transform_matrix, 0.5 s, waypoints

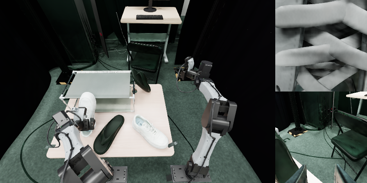R 589 -222 272, 74 65 -17, 66 -75 0, 34. L 270 384 120, 61 -3 -79, 1 -100 4, 97. Camera -52 65 816, 63 -1 -78, -2 -100 0
right matrix: 0.131 0.657 0.742 0.589 0.116 -0.754 0.647 -0.222 0.985 0.002 -0.175 0.272; gripper: 0.034
left matrix: 0.791 0.008 0.612 0.270 0.030 -0.999 -0.026 0.384 0.612 0.039 -0.790 0.120; gripper: 0.097

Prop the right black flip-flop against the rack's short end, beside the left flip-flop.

right matrix: -0.046 0.782 0.621 0.532 0.323 -0.577 0.750 -0.158 0.945 0.235 -0.226 0.266
left matrix: 0.780 0.009 0.625 0.248 0.028 -0.999 -0.020 0.386 0.625 0.033 -0.780 0.154; gripper: 0.098
